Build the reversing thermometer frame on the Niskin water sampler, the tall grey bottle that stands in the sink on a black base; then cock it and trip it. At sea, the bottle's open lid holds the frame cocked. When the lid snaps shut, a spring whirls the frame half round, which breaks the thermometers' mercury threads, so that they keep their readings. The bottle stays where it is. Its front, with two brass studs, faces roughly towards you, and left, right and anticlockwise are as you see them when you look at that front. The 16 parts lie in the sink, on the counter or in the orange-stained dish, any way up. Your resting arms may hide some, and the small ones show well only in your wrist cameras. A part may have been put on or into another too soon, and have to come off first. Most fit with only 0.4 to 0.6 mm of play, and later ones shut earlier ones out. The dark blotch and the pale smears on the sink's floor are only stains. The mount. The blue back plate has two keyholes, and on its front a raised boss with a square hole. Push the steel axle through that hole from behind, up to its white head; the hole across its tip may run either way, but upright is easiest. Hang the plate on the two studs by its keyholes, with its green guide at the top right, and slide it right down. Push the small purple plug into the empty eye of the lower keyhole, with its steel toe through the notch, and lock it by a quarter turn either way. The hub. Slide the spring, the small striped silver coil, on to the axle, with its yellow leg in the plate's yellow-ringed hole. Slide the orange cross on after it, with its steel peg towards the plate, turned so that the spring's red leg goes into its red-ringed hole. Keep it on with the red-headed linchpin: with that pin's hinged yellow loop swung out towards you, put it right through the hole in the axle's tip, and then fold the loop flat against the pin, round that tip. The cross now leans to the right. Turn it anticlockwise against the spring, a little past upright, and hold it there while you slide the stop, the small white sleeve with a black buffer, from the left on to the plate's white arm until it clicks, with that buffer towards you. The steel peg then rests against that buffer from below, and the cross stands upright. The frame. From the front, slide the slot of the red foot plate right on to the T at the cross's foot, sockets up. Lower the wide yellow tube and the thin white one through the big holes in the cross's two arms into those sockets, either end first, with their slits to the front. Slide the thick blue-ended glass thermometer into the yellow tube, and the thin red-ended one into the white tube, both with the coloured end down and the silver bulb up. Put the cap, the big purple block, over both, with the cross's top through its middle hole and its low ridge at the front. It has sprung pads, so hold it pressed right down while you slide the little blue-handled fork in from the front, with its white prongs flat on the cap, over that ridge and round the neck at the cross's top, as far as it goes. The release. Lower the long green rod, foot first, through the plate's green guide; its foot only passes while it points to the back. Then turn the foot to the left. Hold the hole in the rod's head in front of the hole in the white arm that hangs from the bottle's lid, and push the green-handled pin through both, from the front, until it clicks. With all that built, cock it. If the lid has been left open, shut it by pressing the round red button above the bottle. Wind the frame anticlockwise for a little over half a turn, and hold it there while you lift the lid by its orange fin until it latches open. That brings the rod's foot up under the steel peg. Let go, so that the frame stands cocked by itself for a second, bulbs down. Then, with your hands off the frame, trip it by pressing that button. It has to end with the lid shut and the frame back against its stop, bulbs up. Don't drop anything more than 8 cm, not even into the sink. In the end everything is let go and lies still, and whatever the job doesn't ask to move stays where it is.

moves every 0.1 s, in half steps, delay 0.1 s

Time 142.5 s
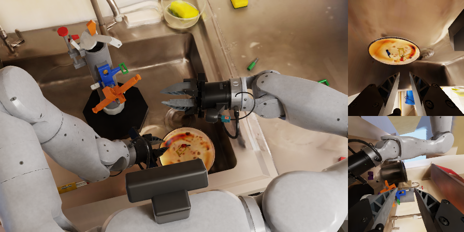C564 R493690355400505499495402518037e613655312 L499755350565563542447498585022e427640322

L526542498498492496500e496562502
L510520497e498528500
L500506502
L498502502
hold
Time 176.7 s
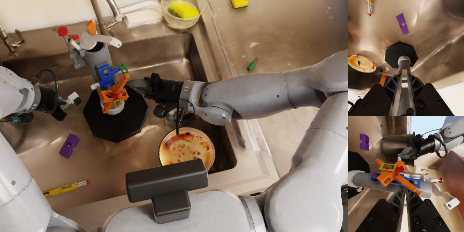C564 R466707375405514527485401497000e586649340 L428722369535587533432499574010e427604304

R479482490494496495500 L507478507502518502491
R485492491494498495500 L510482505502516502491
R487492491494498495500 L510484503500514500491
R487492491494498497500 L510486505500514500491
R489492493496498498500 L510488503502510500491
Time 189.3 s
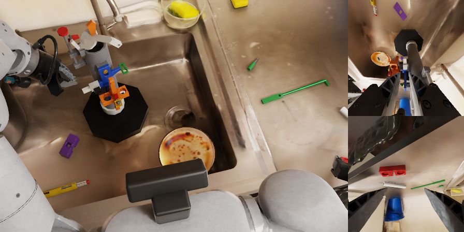C564 R619721325510570571402493521082e595617234 L438699373543587522454500589018e433597299

R531484471493500485500e474476496
R511492487497500494500e488490499
R502498496
hold
hold
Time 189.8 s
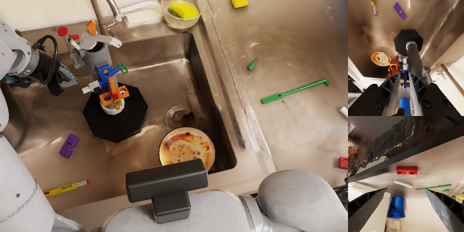C564 R623719321515571569402500521082e592613233 L438699373543587522454500589018e433597299

hold
R502518498
R502532498
R498536500
R496520502
R498516502
R500518502
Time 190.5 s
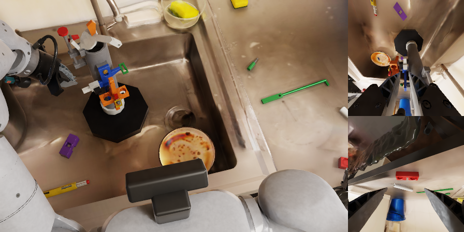C564 R623725321515571569402500521082e595616234 L438699373543587522454500589018e433597299

R500518500
R500514502
R500514500
R498512500
R500512500
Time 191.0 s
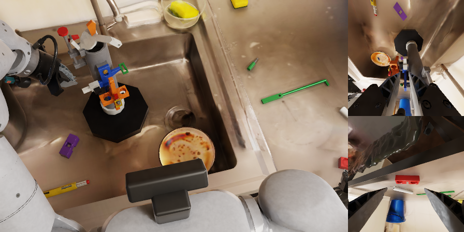C564 R623729321515571569402500521082e597619235 L438699373543587522454500589018e433597299

R500512502
R500508502
hold
hold
hold
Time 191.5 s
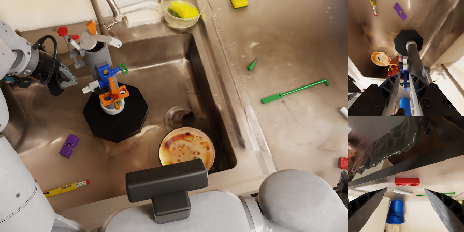C564 R623731322515571569402501521082e601622236 L438699373543587522454500589018e433597299

R502516520502498498500
R503532540502496498500
R498536544
R499532536
R500524524
R499516516
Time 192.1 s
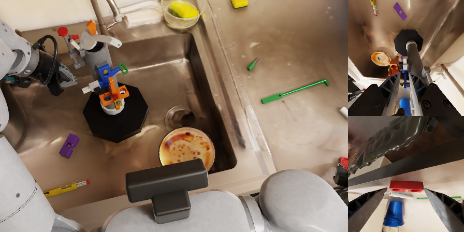C564 R624737329514570570402501519082e606628240 L438699373543587522454500589018e433597299

R499510508
R501506506
R502504502500500502460
R500502500500500502460
R500500500500500500460
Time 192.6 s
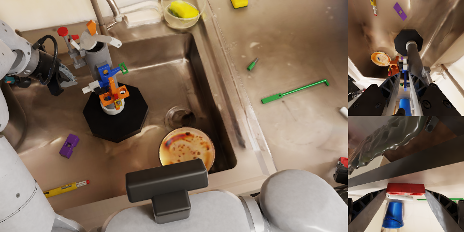C564 R624739331514570570402501519073e608630241 L438699373543587522454500589018e433597299

R500500500500500500460
R498502500500500500460
R498488498
R498474496
R501454494
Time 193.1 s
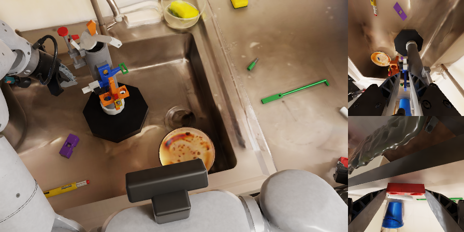C564 R624737330513570570402501518073e607628240 L438699373543587522454500589018e433597299

R499444490
R501462492
R502486496
hold
hold
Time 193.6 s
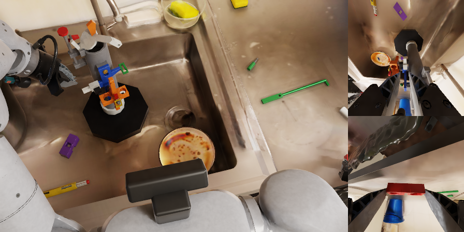C564 R624730329514570570402501519073e603624238 L438699373543587522454500589018e433597299

hold
R493500507e504500504
R476504528503496506490e515508513
R447508556507490513490e530518529
R419508581511484517490e544528546
R389508601512480521490e553538563
R362504611512478525490e556546577
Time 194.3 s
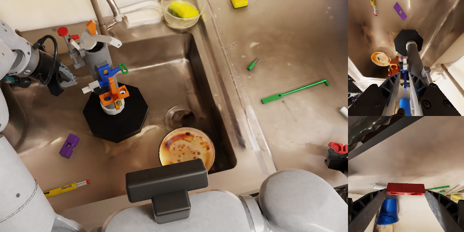C564 R610731344500567575401489510073e610629247 L438699373543587522454500589018e433597299

R336498612514474529490e554552593
R314490608513472531490e549558605
R297482595511470533490e540562616
R286472580511470535490e530560621
R286464560507470535490e515558624
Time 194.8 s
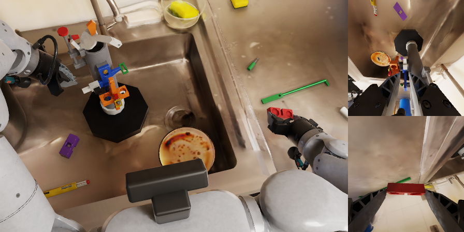C564 R565728369467554578408462487073e620641271 L438699373543587522454500589018e433597299

R288458538505470533490e503554623
R299452521503472530490e492550616
R317454502500474526490e483544605
R342456490500476522490e478536590
R371464481498478520490e478528574
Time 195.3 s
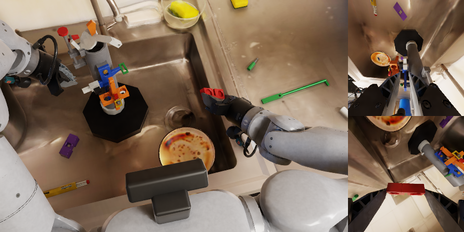C564 R519718373439541568425442468073e619652296 L438699373543587522454500589018e433597299

R405472482499484514490e479520556
R443478491501490508490e487510535
R474490496e493506515
R494498499
hold
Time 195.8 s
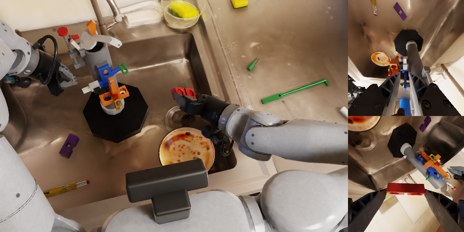C564 R506713371432537563432437463073e616656306 L438699373543587522454500589018e433597299

hold
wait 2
R496504500e497502506
R488516501497500494490e490508519
R478532502495498488490e481514538
R462544503495496486490e469520558
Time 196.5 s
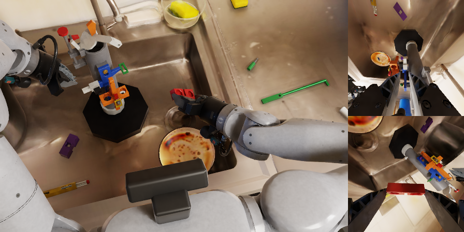C564 R504717371433541562429439465073e613658311 L438699373543587522454500589018e433597299

R450554502494494479490e456526572
R438558499494492475490e441530581
R428556498498490474490e426530586
R422554493501490470490e412530587
R419548487503490468490e400528584
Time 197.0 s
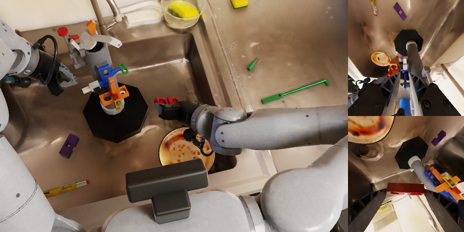C564 R490734372445561558416459464073e596665330 L438699373543587522454500589018e433597299

R415538483505490468490e391524577
R415530481509490469490e384520566
R418518479511490471490e383516554
R422508475512490473490e386512542
R430500476514492477490e393508531
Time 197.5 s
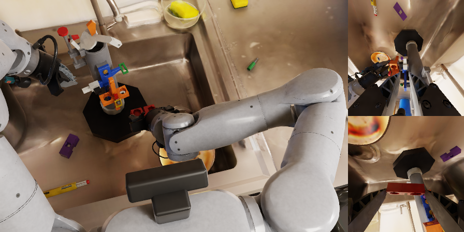C564 R473740368461569560411487457073e571669344 L438699373543587522454500589018e433597299

R438494475514492481490e404504520
R448490477514494483490e419502513
R461490483511496489490e437502507
R475492488506496495490e464500503
R490496497e484498501
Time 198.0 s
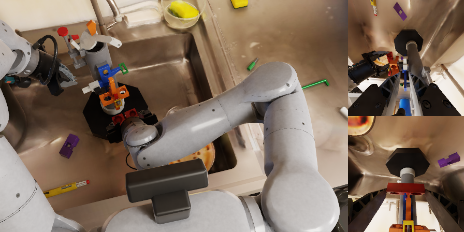C564 R464738364466568565411500454073e555670347 L438699373543587522454500589018e433597299

hold
hold
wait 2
R497500506
R495500510
R493500509
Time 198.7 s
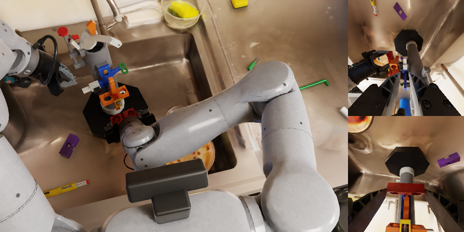C564 R463739365466568565411501454073e554669347 L438699373543587522454500589018e433597299

R493498509
R493498509
R493498509e490486505
R495498506e490486503
R498496504
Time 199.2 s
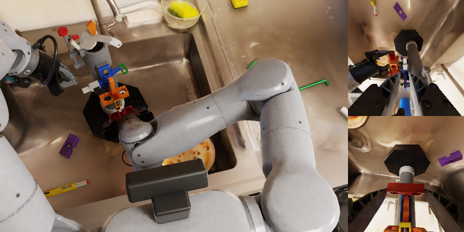C564 R462738367466568565411500454073e553668348 L438699373543587522454500589018e433597299

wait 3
R498500500
R498498502500498502490
R496496502
R500496504498498502490
hold
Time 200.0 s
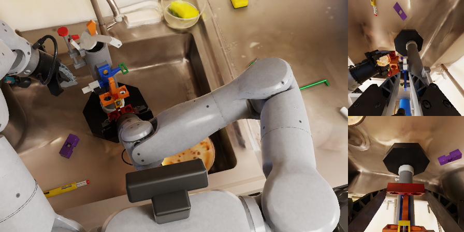C564 R461738367464568564412499452073e553667348 L438699373543587522454500589018e433597299

R502498502
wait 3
R500498500
R500498502
R500498504
R498498504
R497498506
R497500506
